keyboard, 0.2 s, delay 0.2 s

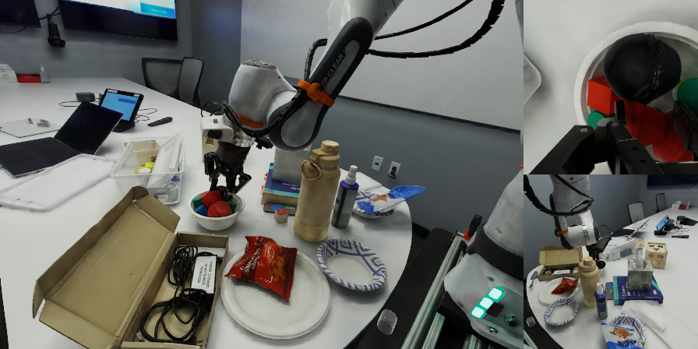R -88 353 599, -25 96 11, 84 28 -47, 43. Camera 444, 3 44 90, 100 -8 0

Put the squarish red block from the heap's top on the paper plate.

-
